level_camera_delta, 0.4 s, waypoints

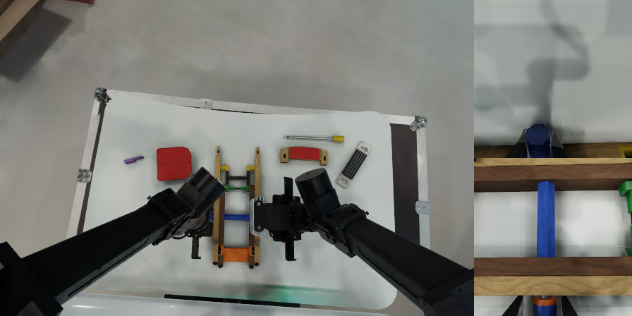R 66 741 25, -59 81 1, 2 1 100, 26. L -68 742 30, 16 99 0, 2 -1 100, 15. Camera 759, 0 98 22, 100 0 0

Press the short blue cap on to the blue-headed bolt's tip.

R516478502500500499502 L494485499499500499512
